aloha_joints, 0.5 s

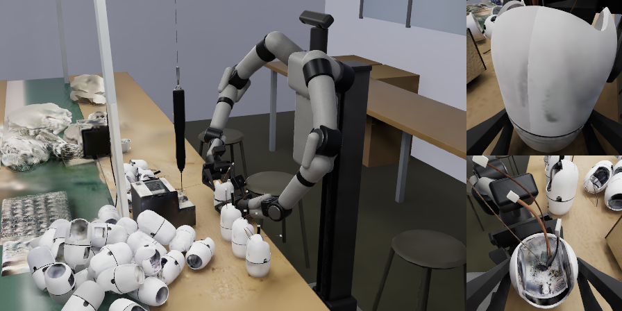R joints -35 49 -74 -97 28 -13 -32, 339 16 94, 1 90 -44, 100 -3 -2, 67. L joints -25 43 -83 -76 31 -42 -8, 338 25 27, 41 -88 -24, -91 -42 0, 68. Camera 930 1692 857, -33 -88 -34, -94 35 0
[-0.445, 0.746, -1.442, -1.320, 0.548, -0.741, -0.135, 0.75, -0.618, 0.847, -1.298, -1.688, 0.492, -0.232, -0.557, 0.75]

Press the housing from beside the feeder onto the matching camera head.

[-0.445, 0.745, -1.442, -1.320, 0.543, -0.741, -0.137, 0.66, -0.603, 0.852, -1.303, -1.682, 0.490, -0.231, -0.544, 0.63]
